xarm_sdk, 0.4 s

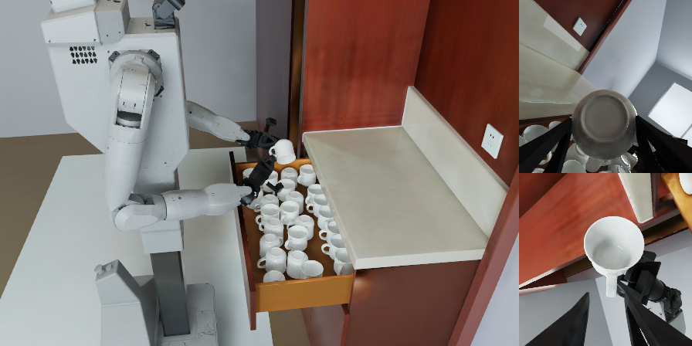R 448 67 285, 59 78 20, -29 44 -85, 39. L 504 171 293, 60 -76 26, -73 -38 57, 67. Base. Camera 198 -1549 1342, 10 82 -56, 99 -13 0
right.set_servo_cartesian([448.4, 67.4, 284.7, -76.8, 29.1, -30.8])
right.set_gripper_position(365)
left.set_servo_cartesian([503.8, 170.6, 292.9, 65.6, -51.0, 57.7])
left.set_gripper_position(633)
base.move(0.0, 0.0, 0.0)

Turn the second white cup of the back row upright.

right.set_servo_cartesian([449.8, 67.3, 284.9, -76.7, 28.9, -30.8])
right.set_gripper_position(378)
left.set_servo_cartesian([502.9, 169.0, 291.5, 65.4, -50.7, 57.6])
left.set_gripper_position(249)
